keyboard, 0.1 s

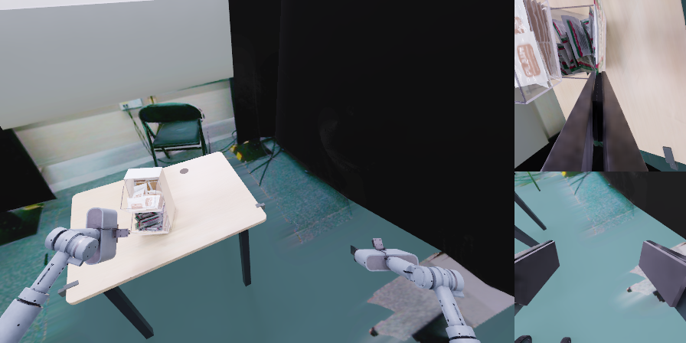R 393 808 500, -2 72 69, 100 1 2, 88. L -478 727 523, -3 79 62, 7 62 -78, 0. Base. Camera 887, 0 65 76, 100 1 0

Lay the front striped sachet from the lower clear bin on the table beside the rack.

L> a1 r1 s2
